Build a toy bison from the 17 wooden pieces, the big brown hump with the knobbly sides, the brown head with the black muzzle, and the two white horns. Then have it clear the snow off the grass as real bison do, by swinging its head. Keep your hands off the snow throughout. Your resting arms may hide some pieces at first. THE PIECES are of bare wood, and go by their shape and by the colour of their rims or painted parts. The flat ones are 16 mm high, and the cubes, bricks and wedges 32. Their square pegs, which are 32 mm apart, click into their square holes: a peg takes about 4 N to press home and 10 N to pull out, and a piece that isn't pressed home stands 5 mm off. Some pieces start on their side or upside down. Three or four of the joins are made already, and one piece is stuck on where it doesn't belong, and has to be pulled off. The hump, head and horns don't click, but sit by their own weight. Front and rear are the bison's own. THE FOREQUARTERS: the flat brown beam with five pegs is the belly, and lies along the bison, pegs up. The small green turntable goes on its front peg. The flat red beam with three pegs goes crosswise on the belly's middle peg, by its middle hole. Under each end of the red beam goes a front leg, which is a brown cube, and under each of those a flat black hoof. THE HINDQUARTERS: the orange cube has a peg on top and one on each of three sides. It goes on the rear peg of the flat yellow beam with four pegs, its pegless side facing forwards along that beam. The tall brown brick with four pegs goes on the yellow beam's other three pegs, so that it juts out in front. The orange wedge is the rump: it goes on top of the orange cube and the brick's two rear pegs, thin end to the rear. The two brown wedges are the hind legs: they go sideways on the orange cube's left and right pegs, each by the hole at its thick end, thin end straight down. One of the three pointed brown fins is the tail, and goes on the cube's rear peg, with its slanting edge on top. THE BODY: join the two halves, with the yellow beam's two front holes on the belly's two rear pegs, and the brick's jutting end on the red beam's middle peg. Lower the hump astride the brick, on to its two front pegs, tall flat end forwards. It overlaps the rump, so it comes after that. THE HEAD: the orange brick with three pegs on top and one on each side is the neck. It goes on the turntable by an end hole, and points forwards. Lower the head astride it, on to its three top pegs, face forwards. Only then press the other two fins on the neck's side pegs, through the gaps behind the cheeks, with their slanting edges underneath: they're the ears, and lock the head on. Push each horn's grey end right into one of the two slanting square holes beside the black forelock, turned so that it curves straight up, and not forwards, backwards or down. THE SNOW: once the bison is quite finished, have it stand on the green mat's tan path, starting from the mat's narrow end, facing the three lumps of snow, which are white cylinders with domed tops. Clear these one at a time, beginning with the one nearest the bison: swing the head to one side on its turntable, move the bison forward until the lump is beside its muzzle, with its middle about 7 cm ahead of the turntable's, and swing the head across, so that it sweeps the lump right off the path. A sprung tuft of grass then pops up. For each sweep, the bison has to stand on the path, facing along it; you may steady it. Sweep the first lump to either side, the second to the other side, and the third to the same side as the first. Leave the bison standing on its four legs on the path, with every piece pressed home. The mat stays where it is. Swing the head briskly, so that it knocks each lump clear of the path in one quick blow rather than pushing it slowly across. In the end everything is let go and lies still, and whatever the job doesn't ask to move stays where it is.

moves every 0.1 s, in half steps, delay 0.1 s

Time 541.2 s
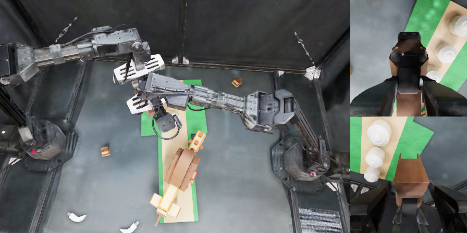C564 R482677346489596526410502456061 L476673359500600497411499454027

R501492510
R502494508
R502494508
R502494508
R502492508
R502492508
R502494508
R502494508
R502492508
R502494508
R500490512
R500488514501502503500
R501490513
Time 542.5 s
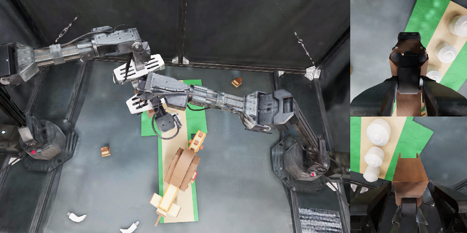C564 R482677346489596526410502456061 L476673359500600497411499454027

R503492511
R503492511
R502490508
R504492509
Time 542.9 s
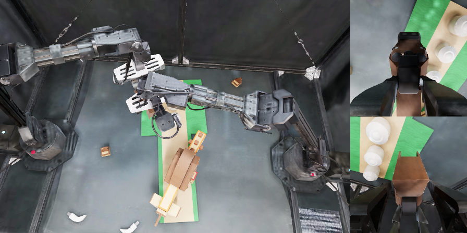C564 R482676346488596526410501456061 L476673359500600497411499454027

R505492508
R505492508
R504490509
R504492509
R504490509
R504490509
R504492509
R503494507
R501494503
R500494500
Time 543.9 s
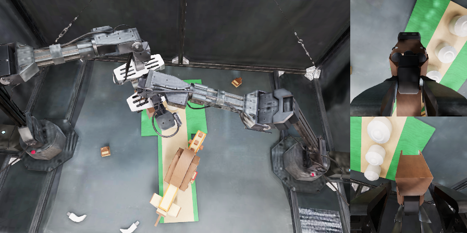C564 R482676348489596526410501457061 L476673359500600497411499454028

R498492499
R498492499
R498492499
R498492499
R498492499
R498494499
R498494499
R498494499
R498494496
R496494495
R496496495
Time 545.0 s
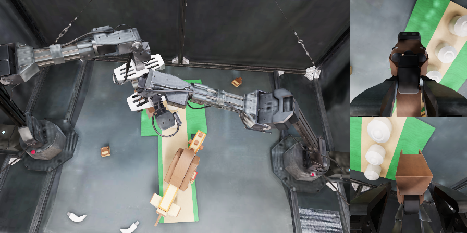C564 R482676348489596527410501457061 L476673359500600497411499454028

R498498496
R499502497
R500500496
R499500497
R499500497
R499500497
R499500497
R499502497
R499502497
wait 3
R499502497499500502460
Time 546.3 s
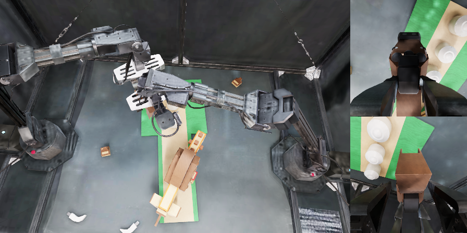C564 R482675348488596527410501457061 L476673359500600497411499454028

R501502498499500502460
R501498498500500500460
R503496499500500500461
R503496499500500500461
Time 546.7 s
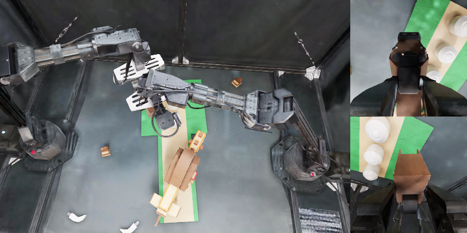C564 R481676348488596526410500457040 L476673360500600497411498454028

R503494499500500500461
R503494499
R503494499
R503496499
R503496499
hold
hold
R503494499
hold
R500496500
R500496500
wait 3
L500502500502500501520
L500500500502500501520
L499500502500500500516
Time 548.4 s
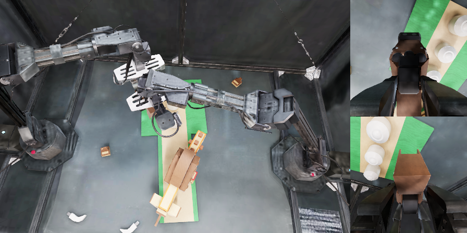C564 R482676347488596526410501457040 L476673359500600497411499454037

R497496501
R497498501
R497496501
R497496501
R497496501 L502478501
R497496501 L500456500
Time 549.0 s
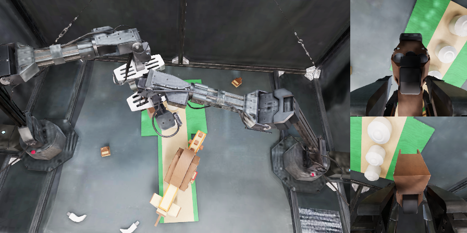C564 R482676347489596526410501457040 L476673359500600497411498454046

R497498501 L502440501
R497498501 L502432501
R518484490496514502490 L502436501
R537472478491528504490 L502442501
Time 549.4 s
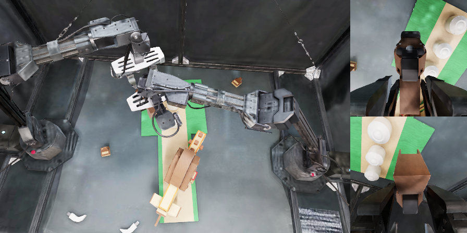C564 R482676347489596526409501458040 L476664359500600497411498454046

R552460469489534503490 L502462501
R560458464489532503490 L500482500
R561460463488530500490 L502496501
R560460464488528500490
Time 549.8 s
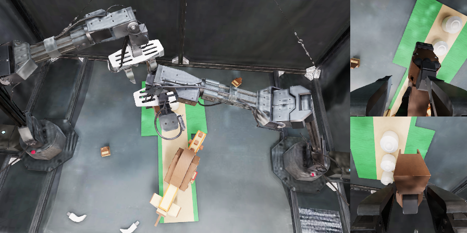C564 R489670344492597523403498475040 L476658359500600497411499454046

R560464464489528498490
R560464464490528501490
R559468462491528499490
R559466462488526500490
